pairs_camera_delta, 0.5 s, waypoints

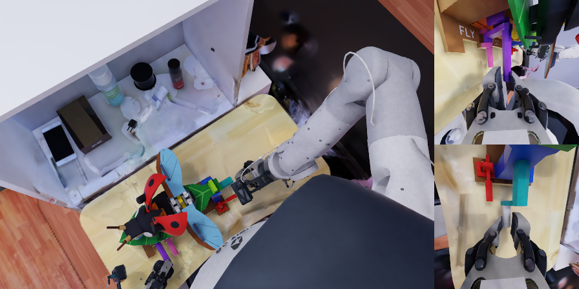R 80 112 1137, -54 31 78, -50 -87 0, 16. L -142 340 1022, 42 -68 60, 36 -48 -80, 17. Camera 1150, 0 -30 -95

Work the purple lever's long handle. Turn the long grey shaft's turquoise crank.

R: position x=+0 y=+0 z=+0 rotation rx=-0.1 ry=+0.0 rz=+0.0 grip=-6 | L: position x=+26 y=-19 z=+0 rotation rx=-3.1 ry=-5.1 rz=+1.7 grip=-5
